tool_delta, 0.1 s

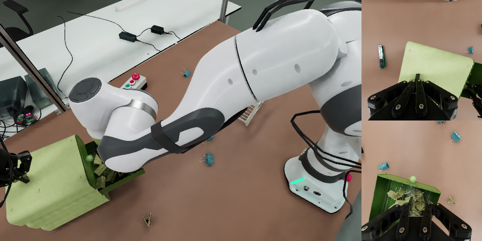R -190 638 268, 0 100 0, 72 0 -69, 36. L -437 546 173, 1 100 0, 72 -1 69, 0. Camera 780, 0 83 56, 100 0 0

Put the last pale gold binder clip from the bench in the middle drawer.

R492520481500500478501 L500500509500499500499
